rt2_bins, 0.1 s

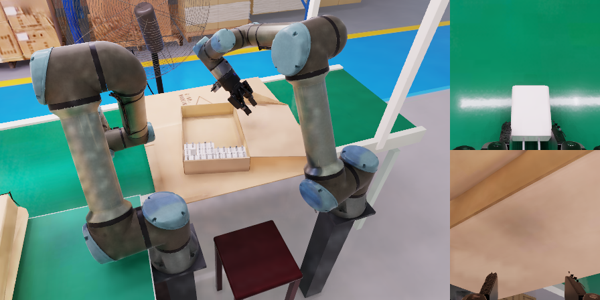R 429 -121 164, -49 -50 -71, 72 -70 0, 60. L 597 468 24, 57 -1 -82, -1 -100 0, 33. Camera -547 330 906, 70 -24 -67, -32 -95 1

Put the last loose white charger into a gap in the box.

0 128 128 128 128 128 128 80 128 128 133 121 139 138 254
